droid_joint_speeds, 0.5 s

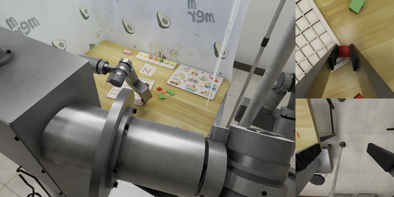R joints 132 -47 -86 -102 38 143 16, 422 -525 160, 4 2 -100, 0 -100 -2, 96. L joints 34 94 -11 -63 -37 83 -60, 491 11 33, 29 -13 -95, -39 -92 1, 23. Camera -205 -416 890, 60 35 -72, 50 -87 -1

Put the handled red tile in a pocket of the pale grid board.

[0.00, 0.00, 0.00, 0.00, 0.00, 0.00, 0.00, 0.00, -0.08, -0.09, 0.27, -0.14, -0.02, 0.24, -0.82, 0.88]
